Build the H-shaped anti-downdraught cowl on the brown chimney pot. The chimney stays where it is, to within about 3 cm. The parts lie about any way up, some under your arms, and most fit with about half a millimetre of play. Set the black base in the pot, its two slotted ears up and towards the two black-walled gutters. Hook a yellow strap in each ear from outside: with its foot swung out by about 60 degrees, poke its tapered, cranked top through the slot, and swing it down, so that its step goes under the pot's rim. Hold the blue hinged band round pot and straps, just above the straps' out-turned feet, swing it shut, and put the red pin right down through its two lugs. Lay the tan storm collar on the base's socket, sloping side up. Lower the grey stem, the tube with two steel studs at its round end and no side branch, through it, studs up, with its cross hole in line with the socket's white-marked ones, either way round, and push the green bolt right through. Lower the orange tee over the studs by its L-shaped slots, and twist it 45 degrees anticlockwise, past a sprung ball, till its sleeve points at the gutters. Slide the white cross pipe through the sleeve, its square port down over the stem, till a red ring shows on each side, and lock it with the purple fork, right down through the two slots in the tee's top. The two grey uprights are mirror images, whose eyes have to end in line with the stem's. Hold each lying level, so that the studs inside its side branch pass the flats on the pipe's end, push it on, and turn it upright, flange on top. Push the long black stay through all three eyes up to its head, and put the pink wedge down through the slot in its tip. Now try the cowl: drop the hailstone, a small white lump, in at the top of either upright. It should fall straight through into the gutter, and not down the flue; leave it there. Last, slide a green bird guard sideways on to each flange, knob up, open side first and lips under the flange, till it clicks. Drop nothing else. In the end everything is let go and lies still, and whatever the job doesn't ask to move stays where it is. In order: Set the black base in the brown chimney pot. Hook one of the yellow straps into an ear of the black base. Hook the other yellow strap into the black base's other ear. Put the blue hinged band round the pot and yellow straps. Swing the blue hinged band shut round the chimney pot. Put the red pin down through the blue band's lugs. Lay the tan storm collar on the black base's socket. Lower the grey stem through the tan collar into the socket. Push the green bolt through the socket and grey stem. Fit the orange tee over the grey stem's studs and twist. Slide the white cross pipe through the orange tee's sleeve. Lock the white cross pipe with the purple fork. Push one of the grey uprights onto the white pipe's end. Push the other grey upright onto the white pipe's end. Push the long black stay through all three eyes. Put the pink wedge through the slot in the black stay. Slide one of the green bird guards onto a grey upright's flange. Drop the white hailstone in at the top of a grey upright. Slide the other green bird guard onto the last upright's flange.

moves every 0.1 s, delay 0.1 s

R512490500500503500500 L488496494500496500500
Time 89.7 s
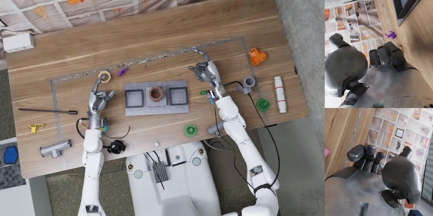C581 R534800352405486529479456413096e603784220 L443808326584495554454545576094e431785182

R523481500499506501500 L475492488499493499500
R522483500500505501500 L478493488499494499500
R522484499500504500500 L479492488500494500500
R528483499499506500500 L475491486500493500500
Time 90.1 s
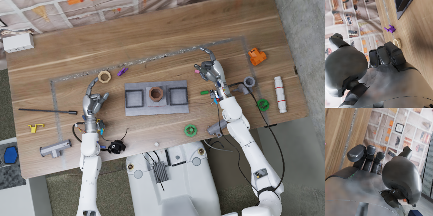C581 R540795352407486535475455414096e607784217 L436805322580495560448546572094e429785176

R534478500500507500500 L468490484500492500500
R521486499500504500500 L480493490500495500500
R522489499500505500500 L481493490500495500500
R529489499499506500500 L475491487500494500500
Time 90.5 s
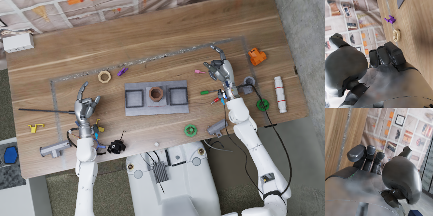C581 R550788352410485542469454417096e613782213 L426802318574495567442547567094e427784170

R536485499500507500500 L468490484500493500500
R524490500500505500500 L480493490500495500500
R524492499500505500500 L481493489500495500500
R530491499500505500500 L476491487500495500500
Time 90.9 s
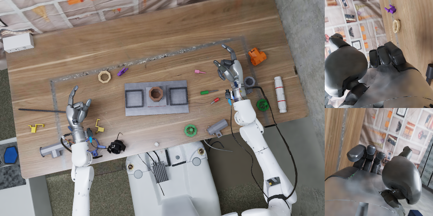C581 R560784352414485549463454420096e617780209 L417799313568495573437547562094e425782165

R538487500500507499500 L468490484500494501500
R525491500500505499500 L479493490500496501500
R524492499500504499500 L480493490500496500500
R531493499500504500500 L475491487500495500500
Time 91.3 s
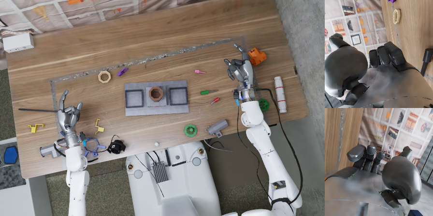C581 R571780352417486555457454422096e621778206 L408796309563495577433547558094e423780160

R539491500500506499500 L468489484500494501500
R525494500500504499500 L480493490500496501500
R525497500501504499500 L480493490500496501500
R532498500501504499500 L475492487500496500500
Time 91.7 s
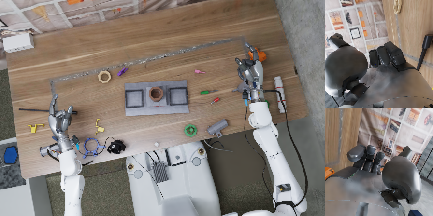C581 R582777352421486559452455425096e624776203 L398793304558495581429546554094e421778156

R541499500500505499500 L467489484500495500500
R527499500500504500500 L479493489500497501500
R519501500500503500500 L481493490500497501500
R517503500500502499500 L479493489
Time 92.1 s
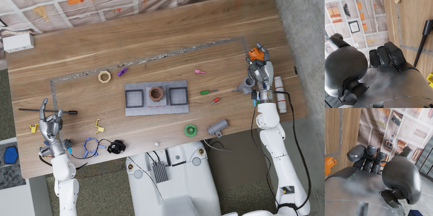C581 R593777352424486563448455427096e626774201 L389790299554495584426546550094e419776153

R519504500 L476491488500497501500
R516503500500502500500 L480493490500497501500
R512501500 L487497493
R506501499 L490497495
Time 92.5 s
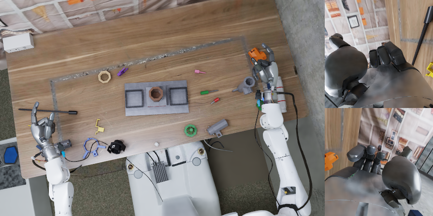C581 R599778352425486565446456428096e626774201 L381787296551495586425546547094e418774150

R503501499 L490497495500499500500
L490497495
L492498496
L492499496500499500500
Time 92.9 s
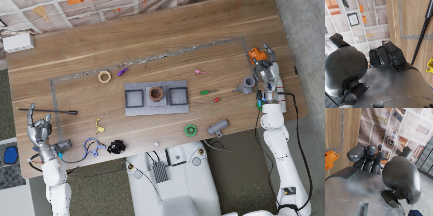C581 R600778352425486565446455429096e626774200 L378786294550495586424546547094e418773149

L492499496
L492498496
L494498497
L497499498
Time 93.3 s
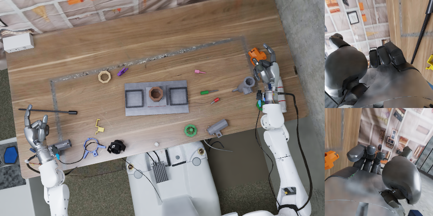C581 R600778352425486565446455429096e626774200 L375785293550495587424546546094e417772149

hold
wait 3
L503504499496500505500
L505509498492500509500
L507512497489501512500
